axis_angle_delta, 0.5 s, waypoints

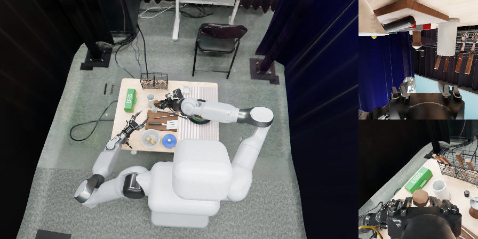R 494 190 263, 32 70 -64, 66 -65 -38, 40. L 451 280 161, 75 -64 16, 65 76 -1, 66. Camera -21 28 1351, 35 1 -94, 5 -100 1

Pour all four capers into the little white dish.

right position: 1.6 2.3 -2.7; rotation: 0.50 0.86 0.03 2.7; gripper: 0.0
left position: 0.0 0.1 0.1; rotation: -0.67 -0.32 0.67 0.8; gripper: 6.6
